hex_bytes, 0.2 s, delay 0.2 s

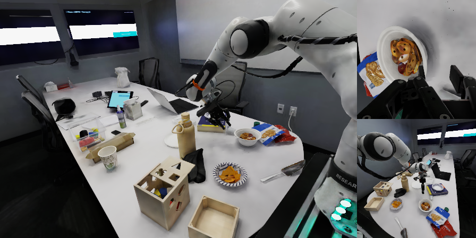R 232 490 893, 53 80 -27, -72 60 35, 40. Camera 594, -4 42 91, 100 10 0

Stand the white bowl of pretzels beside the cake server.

8107FE8267F27F68048D2
